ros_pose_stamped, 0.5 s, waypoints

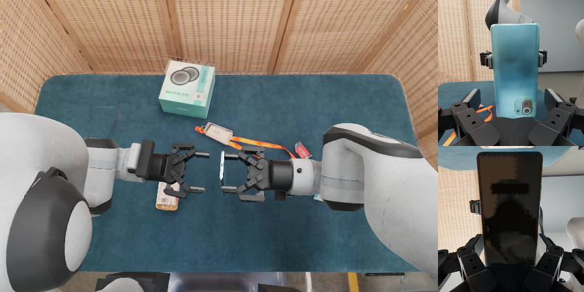R 353 -9 247, -3 100 -3, -100 -3 3, 72. L 359 47 207, -1 -100 0, -100 1 0, 85. Camera 162 -9 908, 36 4 -93, 10 -99 0
right_pose: {position: {x: 0.3532, y: -0.0090, z: 0.2467}, orientation: {x: -0.509, y: 0.506, z: 0.507, w: 0.477}}
right_gripper: {position: 0.0718}
left_pose: {position: {x: 0.3590, y: 0.0467, z: 0.2070}, orientation: {x: 0.498, y: -0.501, z: 0.499, w: 0.501}}
left_gripper: {position: 0.0849}

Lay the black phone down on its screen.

right_pose: {position: {x: 0.3597, y: -0.0102, z: 0.2532}, orientation: {x: -0.499, y: 0.501, z: 0.500, w: 0.499}}
right_gripper: {position: 0.0319}
left_pose: {position: {x: 0.3597, y: 0.0415, z: 0.2059}, orientation: {x: 0.499, y: -0.502, z: 0.500, w: 0.499}}
